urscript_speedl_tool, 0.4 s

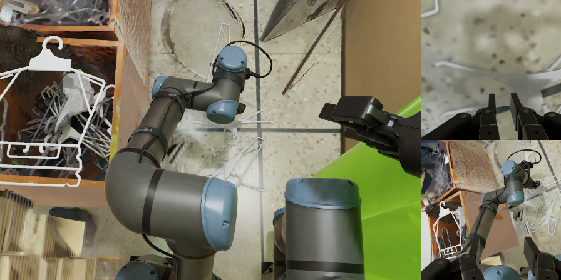R 164 470 174, -46 75 48, 74 62 -25, 50. L 19 1153 460, -6 99 -8, 91 2 -41, 19. Camera 1211, -2 95 30, 100 2 0

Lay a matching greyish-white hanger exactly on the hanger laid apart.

speedl(in_tool([0.000, 0.000, 0.000, 0.00, 0.00, 0.00]), a=5) # right
rq_move(109) # right
speedl(in_tool([-0.269, 0.114, 0.021, -0.03, -0.02, -0.07]), a=5) # left
rq_move(202) # left
